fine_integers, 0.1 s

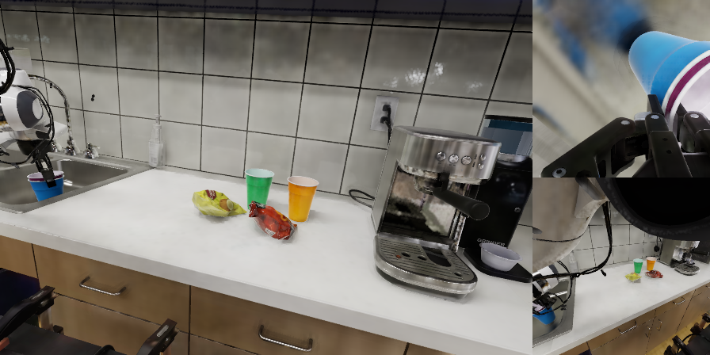R 610 539 13, 28 9 -96, 50 83 23, 10. Camera -29 -272 329, 94 17 -28, 21 -97 10
61028,53927,1258,8013,27707,2454,985

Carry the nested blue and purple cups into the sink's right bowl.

60945,54131,-1238,8241,27826,2863,1029
